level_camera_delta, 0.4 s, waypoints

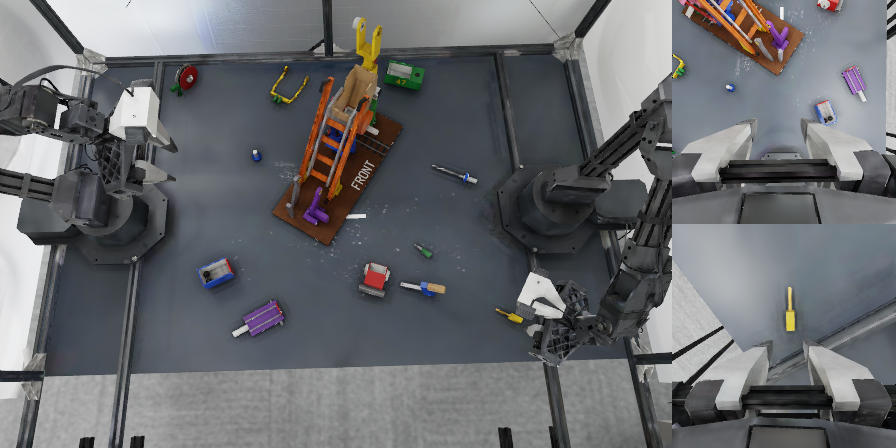R 377 909 83, -23 97 11, 48 1 88, 33. L -285 670 316, 50 87 3, 4 1 -100, 48. Camera 968, -1 95 30, 100 1 0

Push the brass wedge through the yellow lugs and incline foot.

R487542510501499499499 L500500500500500500501
